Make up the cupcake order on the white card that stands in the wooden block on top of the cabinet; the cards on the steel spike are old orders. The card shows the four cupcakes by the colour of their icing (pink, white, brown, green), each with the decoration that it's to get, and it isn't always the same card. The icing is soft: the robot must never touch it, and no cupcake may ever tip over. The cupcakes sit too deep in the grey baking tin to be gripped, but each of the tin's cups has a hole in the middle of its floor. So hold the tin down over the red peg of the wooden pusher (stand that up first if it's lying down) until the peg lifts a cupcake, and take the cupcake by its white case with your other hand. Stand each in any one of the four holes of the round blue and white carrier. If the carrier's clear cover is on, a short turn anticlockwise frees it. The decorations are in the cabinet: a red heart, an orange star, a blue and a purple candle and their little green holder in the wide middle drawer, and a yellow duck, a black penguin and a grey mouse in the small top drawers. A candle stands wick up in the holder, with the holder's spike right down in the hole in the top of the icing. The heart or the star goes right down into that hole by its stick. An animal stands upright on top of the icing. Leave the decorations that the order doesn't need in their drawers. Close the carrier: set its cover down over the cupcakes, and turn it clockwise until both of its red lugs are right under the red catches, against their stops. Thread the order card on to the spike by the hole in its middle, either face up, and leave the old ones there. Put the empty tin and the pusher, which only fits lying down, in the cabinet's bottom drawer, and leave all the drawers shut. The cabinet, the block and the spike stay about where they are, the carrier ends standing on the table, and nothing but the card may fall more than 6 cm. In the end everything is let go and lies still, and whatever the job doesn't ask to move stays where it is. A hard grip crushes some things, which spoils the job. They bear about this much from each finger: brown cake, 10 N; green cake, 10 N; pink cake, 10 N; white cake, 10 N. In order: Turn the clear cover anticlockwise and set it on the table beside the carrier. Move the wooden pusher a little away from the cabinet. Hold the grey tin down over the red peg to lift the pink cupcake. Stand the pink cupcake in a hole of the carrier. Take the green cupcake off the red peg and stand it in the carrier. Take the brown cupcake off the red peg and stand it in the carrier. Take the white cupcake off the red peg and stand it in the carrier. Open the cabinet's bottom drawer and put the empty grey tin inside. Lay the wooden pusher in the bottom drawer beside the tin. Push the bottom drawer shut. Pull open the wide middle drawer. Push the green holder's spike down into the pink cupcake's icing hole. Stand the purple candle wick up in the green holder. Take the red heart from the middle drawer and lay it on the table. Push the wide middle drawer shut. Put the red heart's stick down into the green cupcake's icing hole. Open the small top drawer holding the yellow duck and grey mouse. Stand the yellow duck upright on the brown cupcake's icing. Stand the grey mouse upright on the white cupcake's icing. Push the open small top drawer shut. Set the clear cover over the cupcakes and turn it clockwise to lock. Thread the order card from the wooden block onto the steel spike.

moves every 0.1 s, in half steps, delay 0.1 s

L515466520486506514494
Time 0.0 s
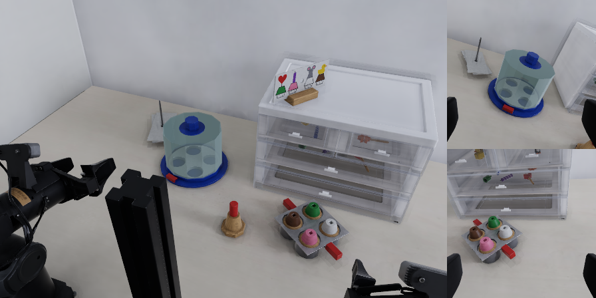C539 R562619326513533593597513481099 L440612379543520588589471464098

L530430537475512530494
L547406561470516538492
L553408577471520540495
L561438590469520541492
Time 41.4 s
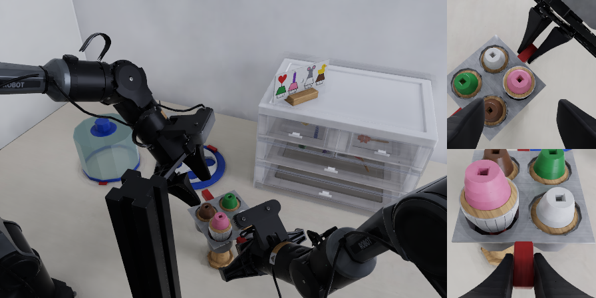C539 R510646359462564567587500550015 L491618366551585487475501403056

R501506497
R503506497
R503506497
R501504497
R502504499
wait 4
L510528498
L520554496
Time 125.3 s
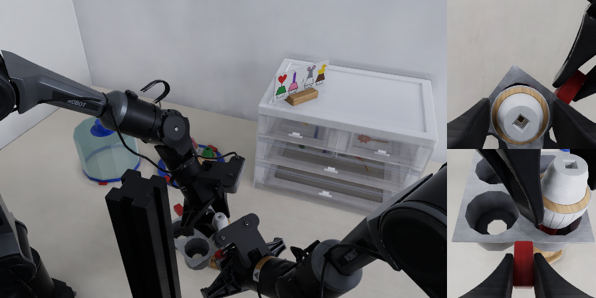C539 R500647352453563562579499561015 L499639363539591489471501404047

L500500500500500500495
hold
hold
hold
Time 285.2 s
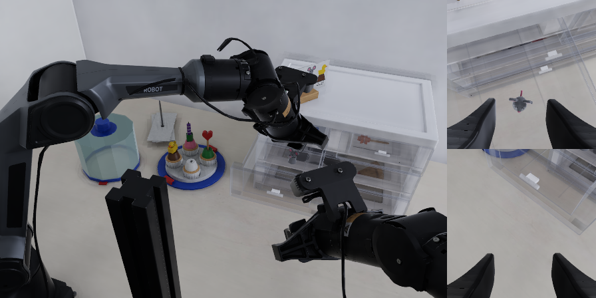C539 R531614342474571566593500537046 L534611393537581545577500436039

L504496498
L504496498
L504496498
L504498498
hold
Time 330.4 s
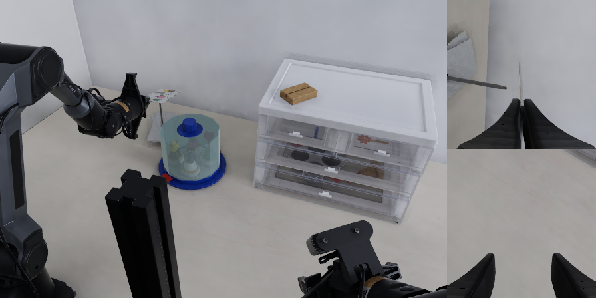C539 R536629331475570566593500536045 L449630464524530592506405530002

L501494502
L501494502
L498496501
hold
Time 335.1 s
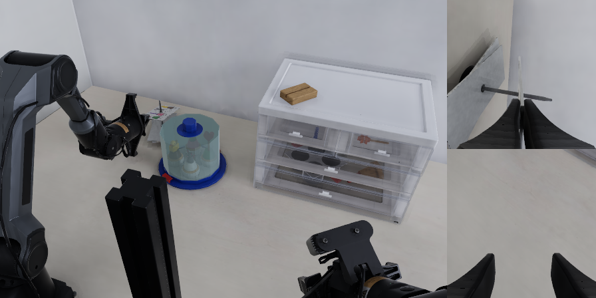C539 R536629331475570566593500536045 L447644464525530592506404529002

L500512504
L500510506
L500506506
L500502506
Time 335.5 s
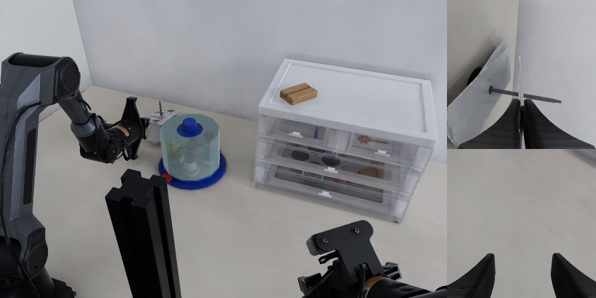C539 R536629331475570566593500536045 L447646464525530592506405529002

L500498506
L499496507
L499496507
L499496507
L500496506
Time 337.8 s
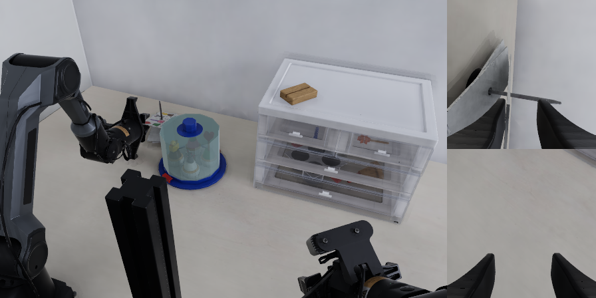C539 R536629331475570566593500536045 L447645463525529592507404528024

L490448459500500500516
L495450476500500500517
L498464484498500501510
L498488490496500502505
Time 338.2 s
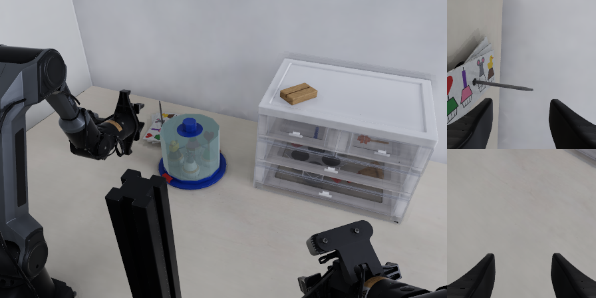C539 R536629331475570566593500536045 L446636458525527593507404526046

L498502490
L498508490
L498508490
L499508492
L499508492
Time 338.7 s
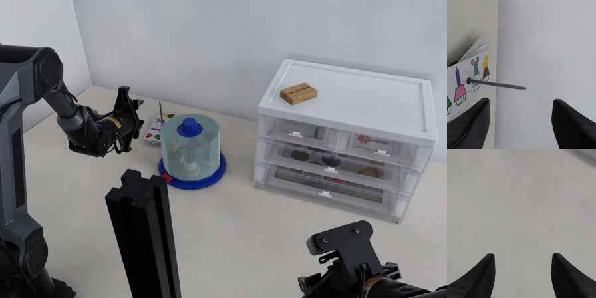C539 R536629331475570566593500536045 L446635458525527593507404526048

L500506494
L500504496
L501502497
hold
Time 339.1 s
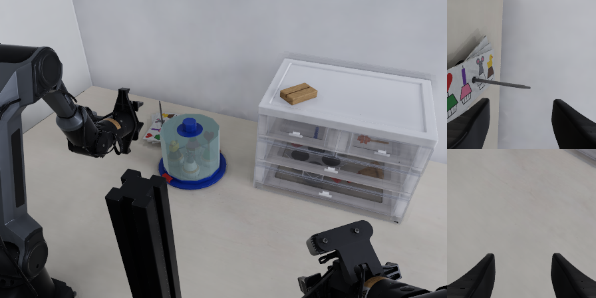C539 R536629331475570566593500536045 L445636457525529592507404528048

hold
hold
hold
hold
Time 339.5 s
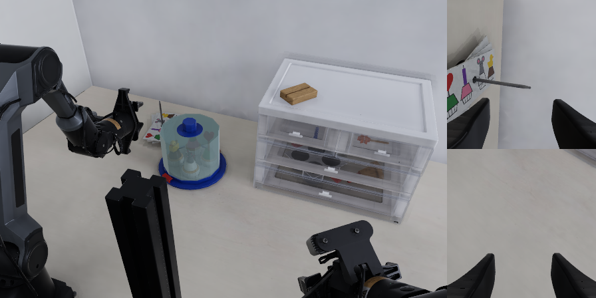C539 R536629331475570566593500536045 L445636457525529592507404528048

hold
hold
hold
hold
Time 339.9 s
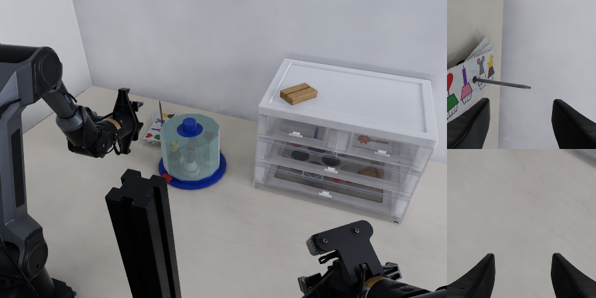C539 R536629331475570566593500536045 L445636457525529592507404528048

hold
hold
hold
hold
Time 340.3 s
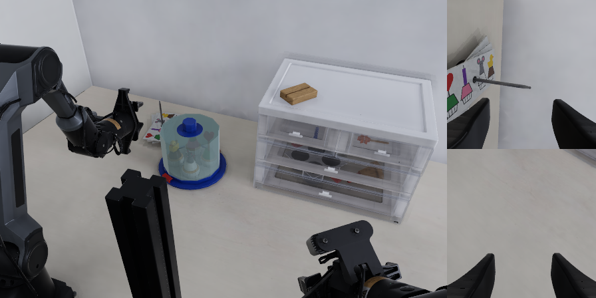C539 R536629331475570566593500536045 L445636457525529592507404528048

done
